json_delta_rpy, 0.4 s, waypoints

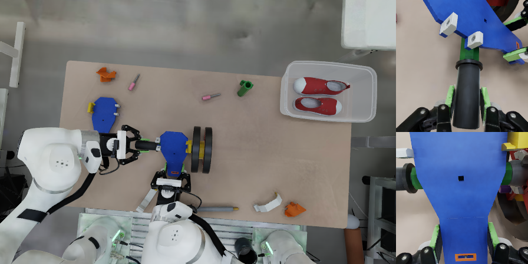R 349 90 61, 74 -1 -67, 0 -100 2, 59. L 420 202 86, 0 -73 -68, -100 -1 1, 33. Camera 448 11 819, 5 0 -100, 8 -100 0

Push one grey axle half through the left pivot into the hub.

{"right": {"position": {"x": 0.7, "y": 1.6, "z": -0.2}, "rotation": {"roll": 0.0, "pitch": -0.1, "yaw": 0.1}, "grip": 0.22}, "left": {"position": {"x": 0.7, "y": -2.1, "z": -0.1}, "rotation": {"roll": -0.2, "pitch": 0.1, "yaw": 0.0}, "grip": 0.00}}
